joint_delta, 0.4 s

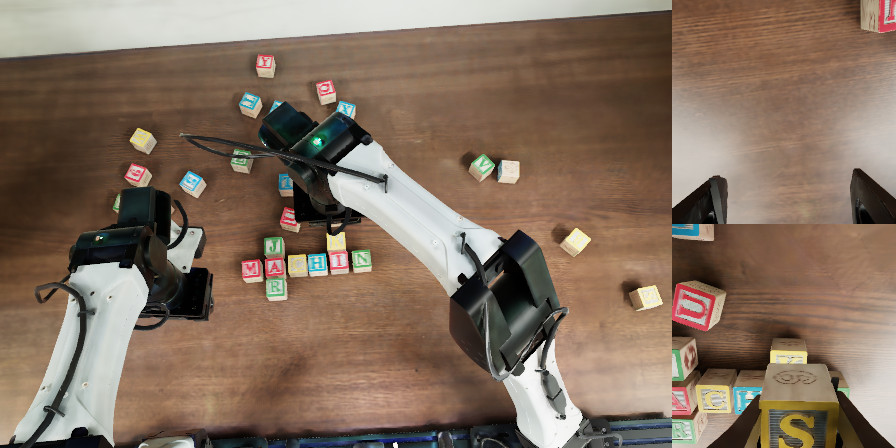R joints 40 125 115 -76 4 39, 349 30 114, 9 0 -100, 3 -100 1, 29. L joints 2 81 56 -66 0 8, 223 252 102, -2 -1 -100, -9 -100 1, 60. Camera 47 15 902, 34 2 -94, -5 -100 -4

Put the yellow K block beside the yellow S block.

R500496500500501500471 L499500510496496499501
